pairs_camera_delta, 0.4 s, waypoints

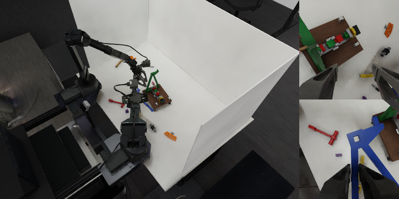R -96 4 1267, -13 5 99, 99 -10 14, 11. L -29 -110 1353, 56 69 45, -11 60 -79, 54. Camera 1231, 0 -58 -81

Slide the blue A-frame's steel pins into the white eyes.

R: position x=+72 y=+6 z=-20 rotation rx=+7.8 ry=-2.9 rz=+3.7 grip=-11 | L: position x=+0 y=+0 z=+0 grip=+1
